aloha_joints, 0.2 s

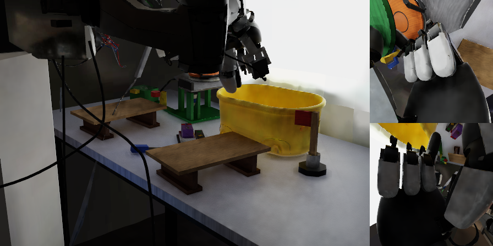R joints 8 -20 23 -11 -29 -65, 315 -179 212, -16 31 -94, -88 -48 -1, 39, tips 33 106 75, 35 42 81, 22 77 10, 38 76 -3, 52 74 -17. L joints -6 -52 69 3 81 -114, 531 217 235, 97 0 -25, -25 1 -97, 11, tips 33 -86 71, 34 -48 74, 21 -71 12, 36 -70 -1, 51 -70 -13. Camera -400 -886 438, 60 74 -30, 78 -63 0
[-0.109, -0.903, 1.199, 0.056, 1.413, -1.982, 0.12, 0.033, -0.086, 0.071, 0.034, -0.048, 0.074, 0.021, -0.071, 0.012, 0.036, -0.070, -0.001, 0.051, -0.070, -0.013, 0.132, -0.344, 0.409, -0.187, -0.511, -1.131, 0.41, 0.033, 0.106, 0.075, 0.035, 0.042, 0.081, 0.022, 0.077, 0.010, 0.038, 0.076, -0.003, 0.052, 0.074, -0.017]

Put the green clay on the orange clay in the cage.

[-0.034, -0.899, 1.198, 0.031, 1.342, -1.984, 0.00, 0.033, -0.087, 0.071, 0.034, -0.048, 0.074, 0.021, -0.071, 0.012, 0.036, -0.070, -0.001, 0.051, -0.070, -0.013, 0.132, -0.344, 0.409, -0.187, -0.511, -1.131, 0.48, 0.033, 0.106, 0.075, 0.035, 0.042, 0.081, 0.022, 0.077, 0.010, 0.038, 0.076, -0.003, 0.052, 0.074, -0.017]
